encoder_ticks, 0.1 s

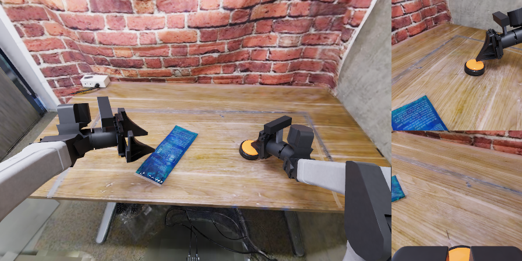R joints -6 113 60 27 -34 -14, 505 -214 60, 80 48 -36, 51 -86 -1, 0. L joints 8 95 66 -8 65 33, 412 157 178, 45 -86 -25, -88 -47 2, 74. Camera 51 -4 616, 69 2 -73, 3 -100 0
1985,3331,2733,2355,1661,1887,0,2135,3124,2799,1954,2789,2426,74

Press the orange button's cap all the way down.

1984,3358,2729,2381,1671,1888,0,2135,3124,2799,1954,2790,2426,74
